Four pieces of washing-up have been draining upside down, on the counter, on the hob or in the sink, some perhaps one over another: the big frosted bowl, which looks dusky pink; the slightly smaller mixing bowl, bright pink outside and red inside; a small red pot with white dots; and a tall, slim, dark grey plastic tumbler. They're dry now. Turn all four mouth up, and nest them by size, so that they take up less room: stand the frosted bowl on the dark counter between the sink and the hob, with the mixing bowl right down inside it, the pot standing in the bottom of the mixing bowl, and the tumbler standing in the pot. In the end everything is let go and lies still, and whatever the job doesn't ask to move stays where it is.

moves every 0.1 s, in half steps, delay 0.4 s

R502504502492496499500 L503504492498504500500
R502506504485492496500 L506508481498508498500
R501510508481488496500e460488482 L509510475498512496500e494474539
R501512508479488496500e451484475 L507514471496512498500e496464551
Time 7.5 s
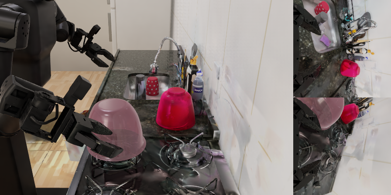C524 R486615413576556533541499409095e380609443 L459619605579558480475501403095e328580595

R497516506478488498500 L501520474496512502500
R497512506488492499500 L500514482498508500500
R499510506488492497500e470486481 L502512484498508498500e502480532
R501510506481490496500e463482476 L505514475496510500500e505476542
R497516506478486498500 L503518474496512500500
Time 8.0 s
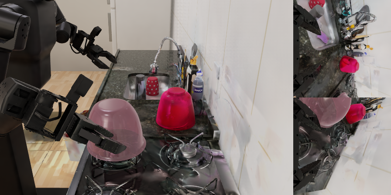C524 R487616414576558531548483414095e375608440 L461621600578556472467500406095e328576601

R499510506486490500500 L502510482498508498500
R498512502488494499490 L502512484498506500500
R501510506481490496490e470480479 L505512475498510500500e513492531
R501514508479488496492e467476471 L509512473496512498500e516494534
R496514504486490500500 L502512482498508500500
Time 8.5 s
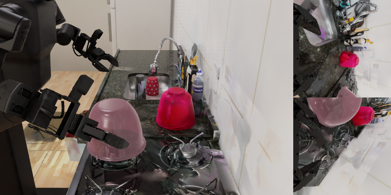C524 R488618415575560529554469422095e368605437 L462623595577554465459498409095e329573608

R496512504488492499492 L502510482498508498500
R500510504481490496493 L507508475498510496500
R501512506479488496495 L509512473496510498500
R498512504488492499500e484482482 L506508479496508498500
R498510504488492497492e484482480 L506508481498508498500
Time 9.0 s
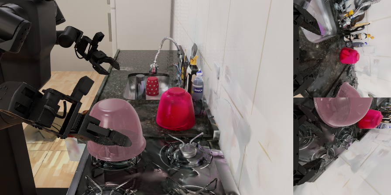C524 R488619416575561526559456432084e363601433 L463626590574552458453497412095e332573613

R499512506483488496492 L505510475498510498500
R499514506481488496494 L507508471498512498500
R498510502486490498500 L506506479498508498500
R498510504488490497492 L506506479498508498500
R500510502485488496493 L505510473498508498500
